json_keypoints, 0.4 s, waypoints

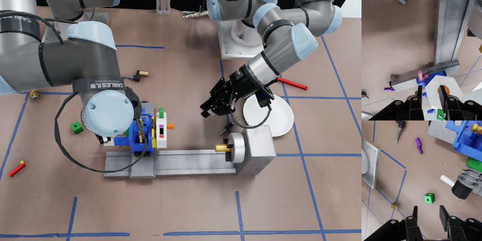R 514 -185 176, -45 -36 -82, 75 34 -57, 39. L 478 131 162, 21 -67 -71, 95 -3 30, 29. Camera 869 17 792, -49 6 -87, 2 100 5
{"right": {"points": [568.2, -141.6, 274.4, 491.7, -194.7, 193.1, 536.1, -174.6, 159.7]}, "left": {"points": [452.9, 211.2, 247.9, 500.9, 130.3, 169.5, 454.6, 131.8, 154.8]}}

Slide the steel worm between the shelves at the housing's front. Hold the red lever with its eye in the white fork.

{"right": {"points": [487.0, -219.3, 260.6, 434.7, -294.4, 177.5, 460.2, -252.1, 144.4]}, "left": {"points": [411.8, 301.6, 231.2, 450.0, 225.2, 143.4, 403.7, 230.8, 131.6]}}
